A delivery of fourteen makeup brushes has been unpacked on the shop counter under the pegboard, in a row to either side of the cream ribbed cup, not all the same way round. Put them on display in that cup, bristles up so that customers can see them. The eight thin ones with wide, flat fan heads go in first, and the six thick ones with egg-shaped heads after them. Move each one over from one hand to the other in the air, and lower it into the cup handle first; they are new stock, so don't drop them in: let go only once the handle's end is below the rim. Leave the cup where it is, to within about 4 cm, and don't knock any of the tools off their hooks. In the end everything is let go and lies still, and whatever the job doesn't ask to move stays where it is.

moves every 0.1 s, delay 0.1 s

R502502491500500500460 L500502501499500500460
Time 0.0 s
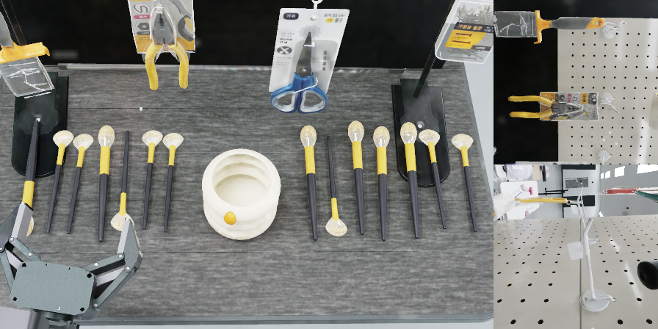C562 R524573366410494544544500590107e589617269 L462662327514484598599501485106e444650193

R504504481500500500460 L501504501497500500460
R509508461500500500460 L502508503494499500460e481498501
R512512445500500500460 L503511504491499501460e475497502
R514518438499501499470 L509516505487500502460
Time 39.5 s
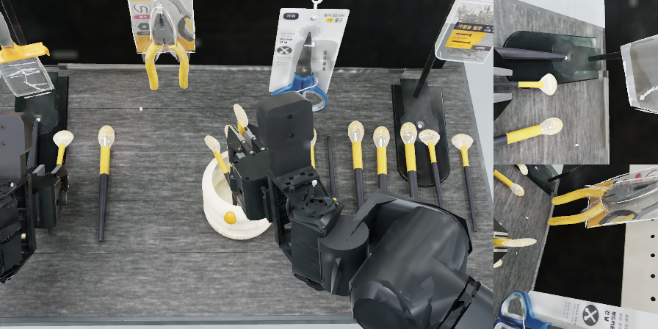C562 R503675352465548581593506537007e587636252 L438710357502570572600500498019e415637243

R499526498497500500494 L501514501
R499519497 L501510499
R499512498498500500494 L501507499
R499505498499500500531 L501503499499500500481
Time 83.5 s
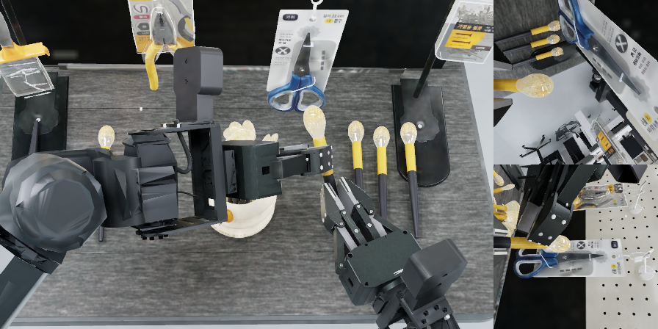C562 R531670333458506591591505542012e607638224 L527663340579546540561432459029e430636256

L509505504
L504502503500500500471
L501501501500500500471
L500500501500500500482
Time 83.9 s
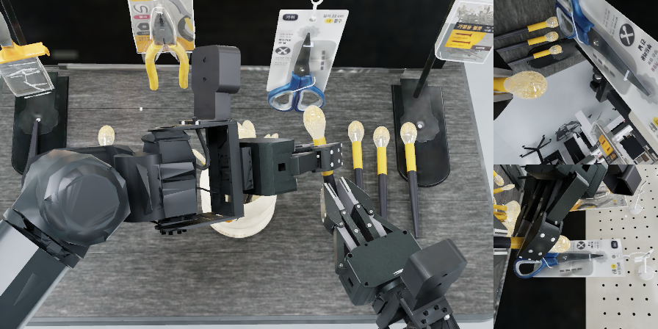C562 R531670333458506591591505542012e607638224 L531665342579547540561432459018e434636258

L500500500500500500487
L500500500500499500487
L500500500500499500487
R500500500500499500515
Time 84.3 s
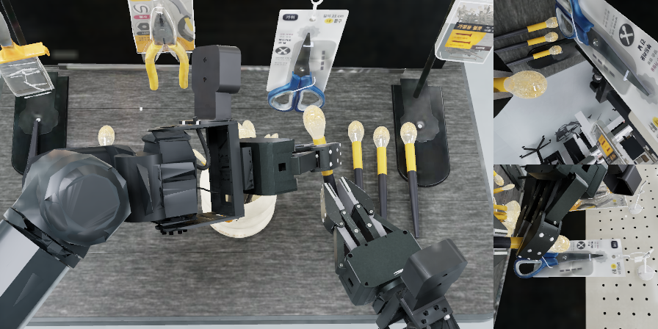C562 R531670333458506591591505542012e607638224 L531665342579547540561432459013e434636258

R500499500500499500515
R501499500500500500512
hold
hold
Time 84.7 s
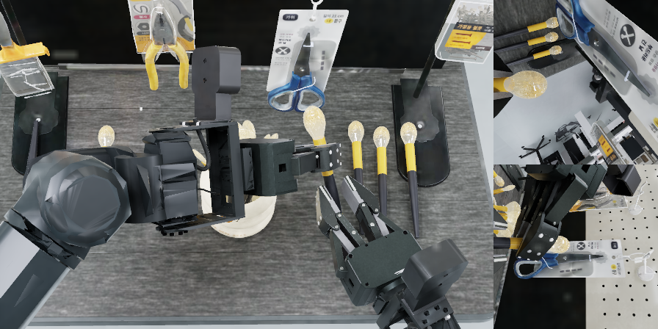C562 R531670333457506590590505542025e607638224 L531665342579547540561432459013e434636258

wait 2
R503496495
R506492489
R510499489496502499500 L496497501502499502490e493497501
R512506493492505498500 L493495501505498505490e490497499
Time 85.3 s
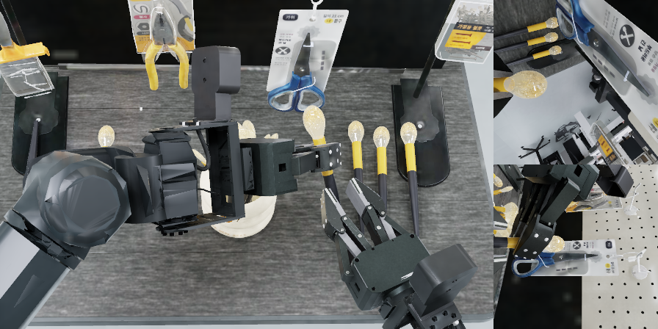C562 R532668331458505590591505542025e609636223 L531665342579547540561432459013e434636258

R515517506485509496500 L486491501511495511490
R516527515479512494500 L481486501515492514490
R517532524477514493500 L477486502518491516490
R516535529475515493500 L475487504519491518490
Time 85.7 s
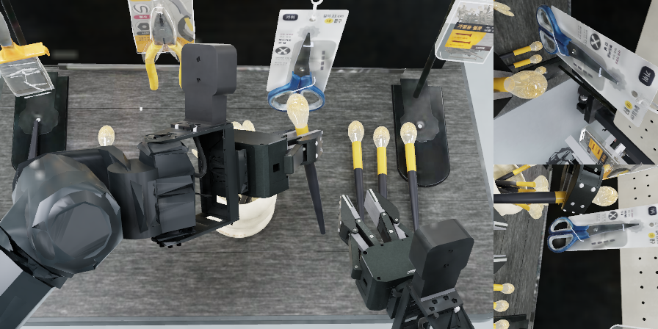C562 R540679333473533591596507526025e611634225 L523660344565550557576451456013e428636255

R515539533477514493500 L476492508519491518490
R514539535481513494500 L476495512519491518490
R511536529485511496500 L480500511515492515490
R508530524488508497500 L485501510512494512490
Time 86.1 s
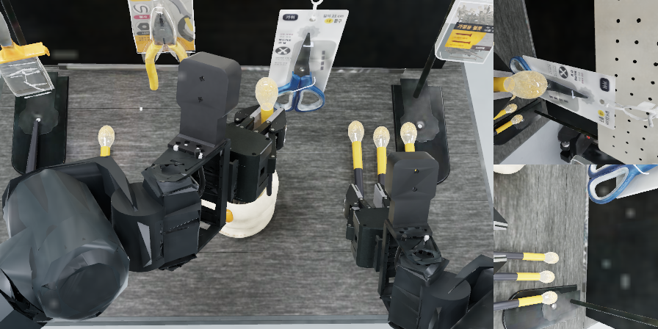C562 R546697344494562578600503505025e601637237 L512656349543545578590485460013e424636253

R506521517492506497500 L490502507508496508490
R504512512495504498500 L494501504504498505490
R500506505 L497501502502499503490
R500501502
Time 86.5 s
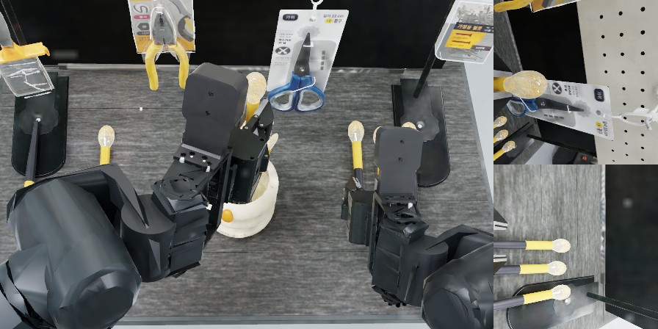C562 R549705350502570571600500497025e594637244 L509656352534541585593497464013e424636253

hold
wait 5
R500503504 L500508499499500500490
R501505508 L500516498498500501490
R501508516 L502528496496500501490
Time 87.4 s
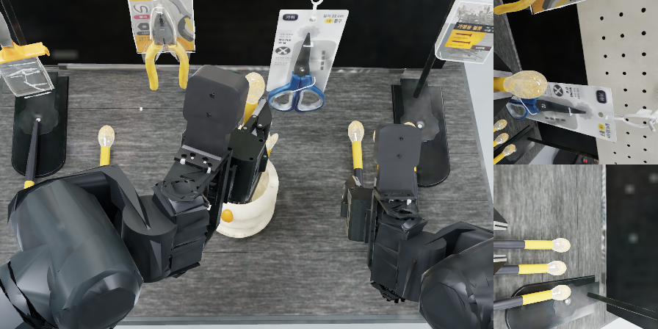C562 R549706351502571570600500497025e592637246 L508658352533541585593499464013e424636252

R501511522 L504535495495500501490
R501514519 L503538494495500501490
R501515513501499500500 L503536494496500501490
R500515505 L503531495496500501490
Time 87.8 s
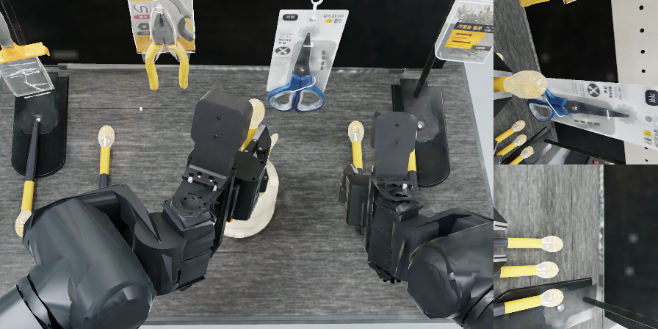C562 R549710358502571571600500497025e587636250 L509671351532546583594499465013e426638251

R501514501 L503526495496501501490
R500510500 L502516497
R500506500 L501511498
R499502501500500500475 L502506498499500500524
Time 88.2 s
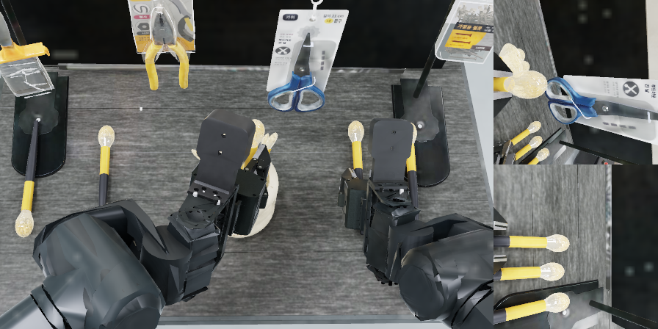C562 R549715359502571571600500498025e583637252 L509679350532549581593499464013e428639250

R499501501500500500475 L502503498499500500524
R499500500500500500485 L502501499499500500520
R500500500500500500489 L501501499499500500505
R500500500500500500489
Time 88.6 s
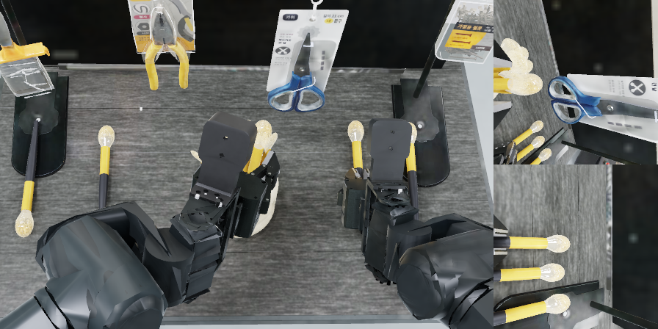C562 R549715359502571571600500497012e583637252 L509681350531550581593499464035e429640250

R500500500500499500489
hold
R500492497 L497497493
R500485494 L494494486
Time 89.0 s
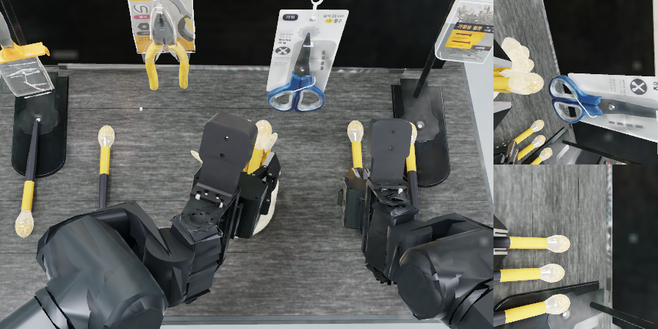C562 R549715359501571571600500498012e584637251 L509680349531550580593498464035e428640249

R498474487504498501490 L492490478499501498500
R495466479508496502490 L493487473497502496500
R488462469515491505490 L500478477491505489500
R482459463521487507490 L507471483486508482500e487496495
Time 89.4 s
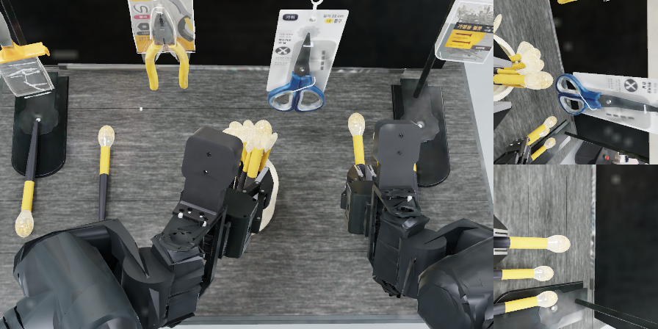C562 R547702354496563577600502503012e593637244 L508676340537552577592491462035e422639246

R479462460522485507490 L510464493485509479500e493495503
R477462463523484507490 L511466496483509479500
R479463470522486506490 L513470501484509480500
R482467474520487506490 L515474505486508481500
